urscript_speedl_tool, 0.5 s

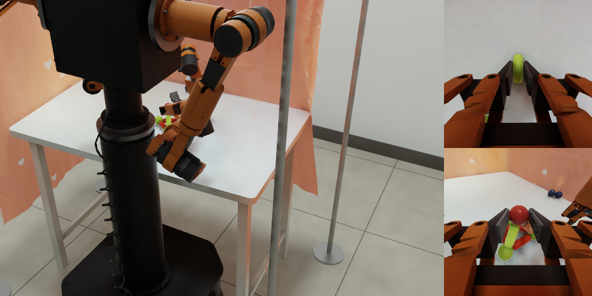R -189 967 1731, -35 46 82, 90 -8 43, 34. L -59 1035 1823, 16 92 37, 91 0 -40, 17. Camera 1056, 0 55 84, 100 0 0

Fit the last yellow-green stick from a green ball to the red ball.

speedl(in_tool([0.000, 0.000, 0.000, 0.00, 0.00, 0.00]), a=5) # right
rq_move(156) # right
speedl(in_tool([0.004, -0.001, -0.023, 0.00, 0.00, 0.00]), a=5) # left
rq_move(213) # left
